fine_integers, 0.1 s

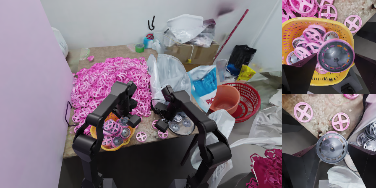R 319 -116 140, 9 13 -99, 82 -57 0, 56. L 307 109 167, -1 1 -100, -64 -77 -1, 63. Camera -124 31 836, 69 -1 -72, 0 -100 2
31889,-11603,13984,-27121,-14174,-2195,5603,30724,10874,16727,-29457,10655,152,6313

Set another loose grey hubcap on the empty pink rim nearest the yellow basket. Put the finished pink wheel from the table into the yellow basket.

31888,-11603,13997,-27127,-14160,-2195,5157,28819,15066,14862,-29808,9634,162,5751
